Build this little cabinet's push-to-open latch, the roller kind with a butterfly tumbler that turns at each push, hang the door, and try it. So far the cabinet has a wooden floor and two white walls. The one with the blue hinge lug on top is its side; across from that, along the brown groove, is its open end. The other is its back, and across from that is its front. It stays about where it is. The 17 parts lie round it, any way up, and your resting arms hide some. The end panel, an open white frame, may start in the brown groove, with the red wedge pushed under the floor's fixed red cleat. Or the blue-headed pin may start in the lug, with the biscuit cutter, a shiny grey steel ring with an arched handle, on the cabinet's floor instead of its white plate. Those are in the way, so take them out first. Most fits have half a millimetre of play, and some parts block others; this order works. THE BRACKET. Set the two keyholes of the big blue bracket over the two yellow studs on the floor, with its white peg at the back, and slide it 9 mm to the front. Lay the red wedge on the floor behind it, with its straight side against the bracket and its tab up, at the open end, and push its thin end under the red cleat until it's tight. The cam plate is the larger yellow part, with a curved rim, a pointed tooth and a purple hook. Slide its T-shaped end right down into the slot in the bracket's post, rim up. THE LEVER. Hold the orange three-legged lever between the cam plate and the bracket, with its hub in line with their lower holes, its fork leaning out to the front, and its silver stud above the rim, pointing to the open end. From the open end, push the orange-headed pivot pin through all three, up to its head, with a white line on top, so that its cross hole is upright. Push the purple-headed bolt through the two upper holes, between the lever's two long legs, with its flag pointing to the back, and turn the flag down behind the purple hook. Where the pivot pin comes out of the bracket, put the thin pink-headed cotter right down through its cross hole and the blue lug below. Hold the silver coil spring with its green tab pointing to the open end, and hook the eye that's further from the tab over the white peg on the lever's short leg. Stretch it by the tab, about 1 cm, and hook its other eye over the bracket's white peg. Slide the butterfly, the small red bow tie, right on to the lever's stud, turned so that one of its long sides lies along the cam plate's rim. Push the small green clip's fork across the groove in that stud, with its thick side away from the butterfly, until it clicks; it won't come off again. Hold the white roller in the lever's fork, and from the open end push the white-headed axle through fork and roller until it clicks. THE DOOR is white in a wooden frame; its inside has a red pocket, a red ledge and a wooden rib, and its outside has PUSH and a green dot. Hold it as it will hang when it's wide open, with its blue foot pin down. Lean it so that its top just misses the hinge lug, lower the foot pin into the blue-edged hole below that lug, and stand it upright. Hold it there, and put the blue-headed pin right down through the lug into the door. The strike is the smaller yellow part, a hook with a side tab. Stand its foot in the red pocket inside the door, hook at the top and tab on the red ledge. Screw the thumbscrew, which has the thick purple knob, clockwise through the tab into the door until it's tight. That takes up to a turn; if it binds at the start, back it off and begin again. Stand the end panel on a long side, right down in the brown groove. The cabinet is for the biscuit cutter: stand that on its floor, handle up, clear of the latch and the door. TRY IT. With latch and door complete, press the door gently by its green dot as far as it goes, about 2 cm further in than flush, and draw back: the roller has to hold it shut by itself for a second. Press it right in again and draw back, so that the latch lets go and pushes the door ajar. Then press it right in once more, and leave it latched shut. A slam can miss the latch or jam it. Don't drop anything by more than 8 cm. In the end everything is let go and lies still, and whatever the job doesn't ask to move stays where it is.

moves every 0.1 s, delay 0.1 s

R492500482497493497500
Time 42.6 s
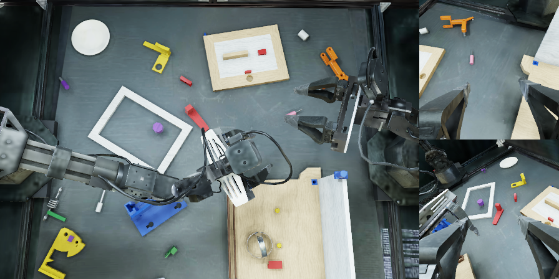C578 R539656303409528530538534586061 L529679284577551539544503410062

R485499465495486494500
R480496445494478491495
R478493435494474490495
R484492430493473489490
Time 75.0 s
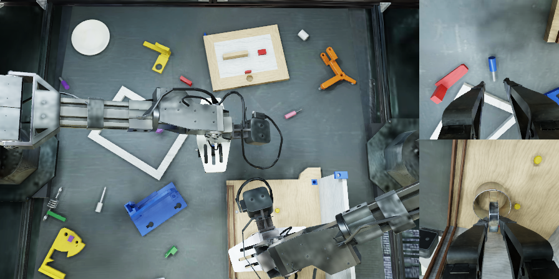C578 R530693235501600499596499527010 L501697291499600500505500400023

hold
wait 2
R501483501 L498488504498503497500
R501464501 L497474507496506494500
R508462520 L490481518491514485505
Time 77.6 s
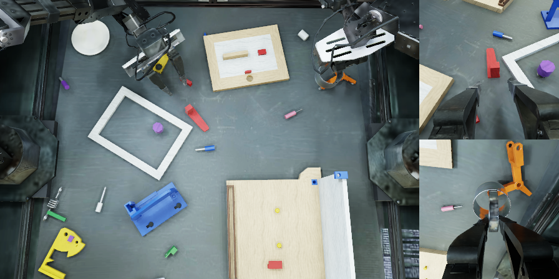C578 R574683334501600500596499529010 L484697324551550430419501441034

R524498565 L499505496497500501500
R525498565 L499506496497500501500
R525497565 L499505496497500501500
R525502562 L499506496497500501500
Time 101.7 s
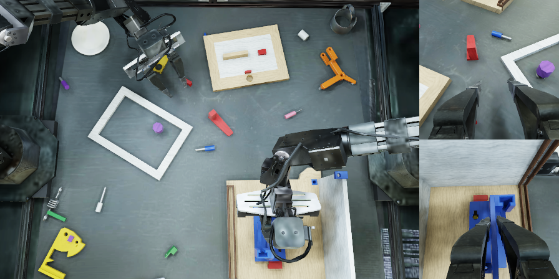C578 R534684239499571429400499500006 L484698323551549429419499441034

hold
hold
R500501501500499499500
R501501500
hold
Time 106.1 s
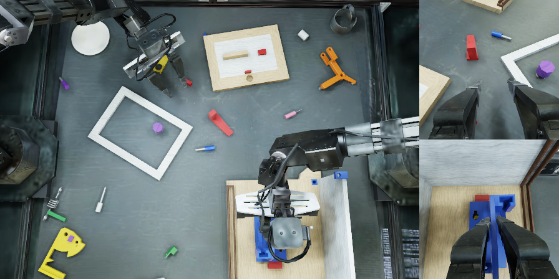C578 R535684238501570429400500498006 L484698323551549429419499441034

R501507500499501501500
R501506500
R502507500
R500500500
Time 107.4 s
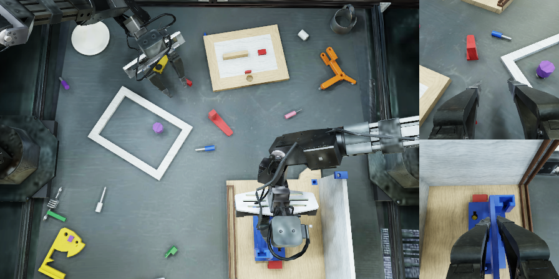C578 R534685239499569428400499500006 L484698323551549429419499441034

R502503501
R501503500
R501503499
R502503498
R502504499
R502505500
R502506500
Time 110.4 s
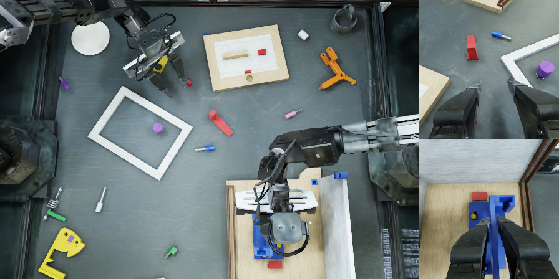C578 R534687239499569427400498499006 L484698323551549429419499441034

R501503509
R501502511
R502503512
R502503514
R501503516
R501503517501501500495
R500500500500500500495
R500500500
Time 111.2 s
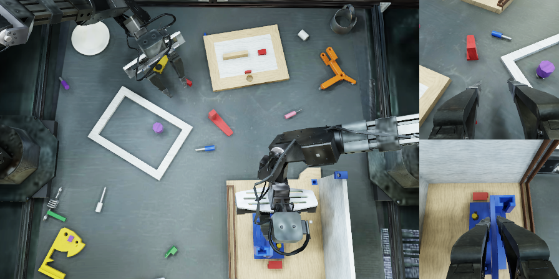C578 R534687239500568427400498499006 L484698323551549429419499441034

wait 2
R501501502
R502502502501500499495
R503502503
R504503503
R504502503
R505502503
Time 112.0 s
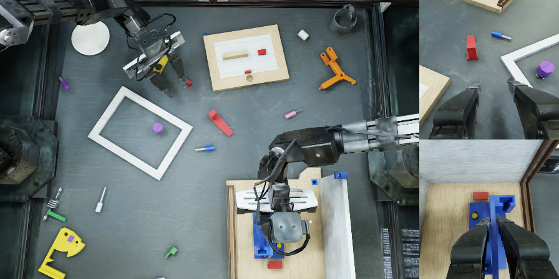C578 R534687240500569427400498499006 L484698323551549429419499441034

R505502504
R506502505
R507502506
R507503507
R506502506
R506503505500498499495
R505502505
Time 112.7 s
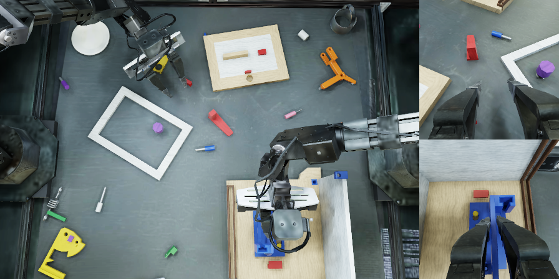C578 R535687241499569427400498499006 L484698323551549429419499441034

R504502505
R503502504
R502502505500500499495
R501502505500501499495
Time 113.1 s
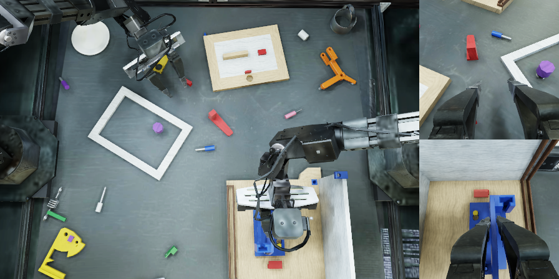C578 R535687241500569427400499499006 L484698323551549429419499441034

R501502506501502499495
R501502508
R501502510501501499495
R501502512
R500502514500500499495
R500500500500500500495
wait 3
R501500501500500500514
R501499500
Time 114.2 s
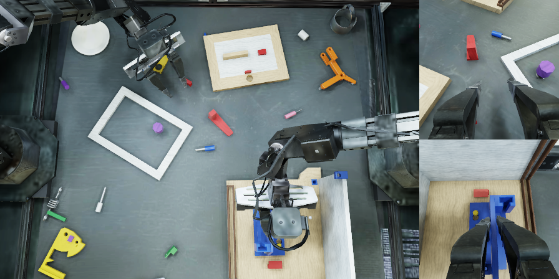C578 R535687241500568427400499499007 L484698323551549429419499441034

R501499500500500500510
R502498499
R501498499
R501498499
R501498499
R501493504
R501489509
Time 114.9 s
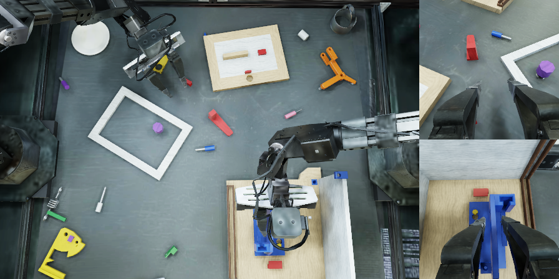C578 R535687241500569427400499499018 L484698323551549429419499441034

R501480517
R500474523
R500481516
R499489508
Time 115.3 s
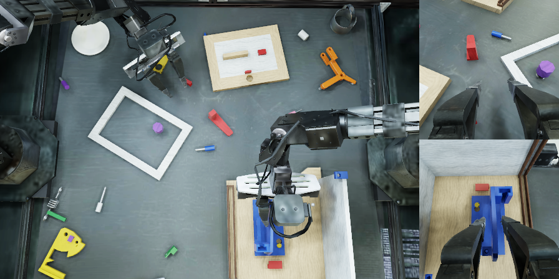C578 R535681249500569427400499500018 L484698323551549429419499441034

R500495500
R501496499
R500496498
R500496498
R500497498
R500497498
R500497499
R500497499
R501497498
R500497498
R500497498
R500497499
R501497498
R501497498
R500497498
R500497498
R500497499
R500497499
R500497498
R500497498
R500496498
R500497499
R501497499
R502491509497502504500 L514500495500498500500
R503485518495504508500 L528501491501497500500
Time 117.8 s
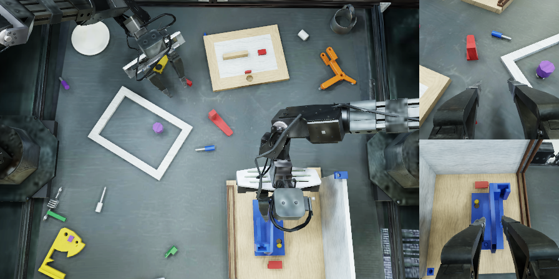C578 R534680249499568427400498499018 L485698323551549429419499441034

R503489516496504506500 L525501491
R505489517495505505500 L523500492500499500500
R507488516494504506500 L519501496500498501500
R506487518494504507500 L519501497501497500500
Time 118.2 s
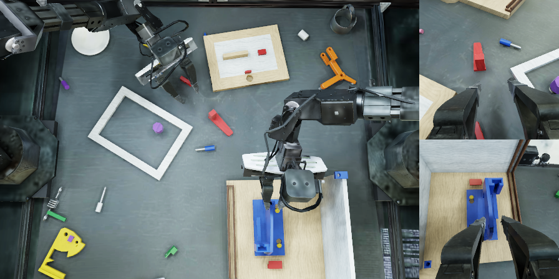C578 R534676256490565424401489504018 L492698320552549430420498439034

R506490516495504505500 L517501496
R506493508496503503500 L514500497
R505495506496502502500 L508500500
R505495505496502503500 L504499501
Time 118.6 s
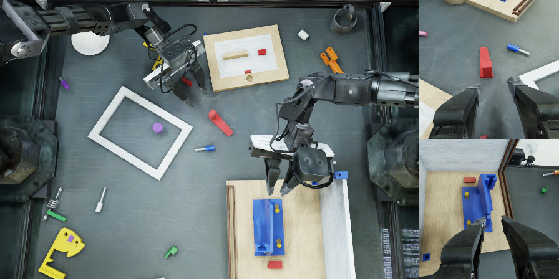C578 R535672262481560422402482510018 L497699318553550431421498438034

R505496506496502502500 L503499503
R505496506497502502500 L503499503
R504496505497501502500 L503499503
R504496505497501502500 L502500502
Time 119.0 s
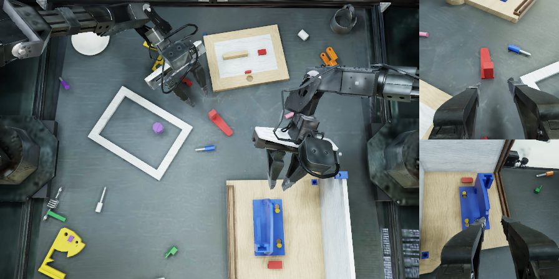C578 R536671264477558421403478512018 L497699318553550431421498438034

R504498503497501501500 L502500502
R504499501
R504500498
R504501497
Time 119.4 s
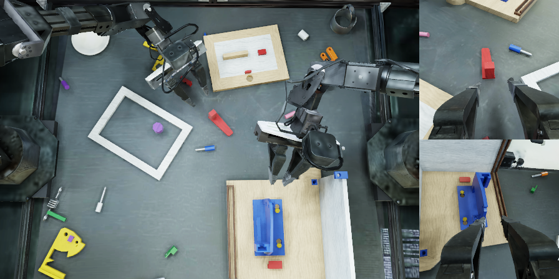C578 R536670266475556421404476514018 L497699318553550432422499438034

R503501497
R503500498
R503500498
R503501498
R503500498
R503500497
R503500498
R503501498
R503501498
R503501498
R503501497
R503501498
R502501498
R502501499
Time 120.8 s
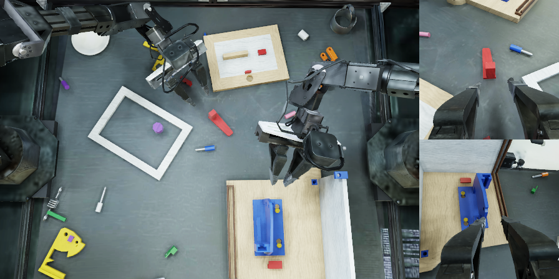C578 R536670266475555421404477514018 L498699319553550432422499438034

R502500499
R502501499
R501501498
R502500498
R501501498
R501501498
R501501498
R501501498
R502500498 L506505495
R502501498 L510509490
L511508488
L510507486
L509506488
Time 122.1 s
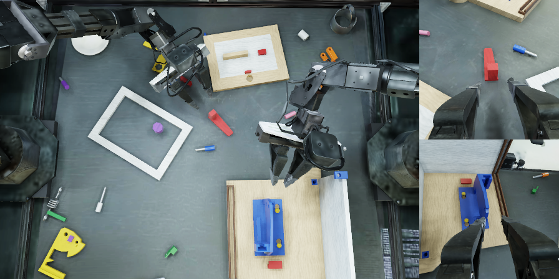C578 R536670266475555420404477514018 L500701316554550432422498437034

L508507489
L506505492
L506504492
L505503492
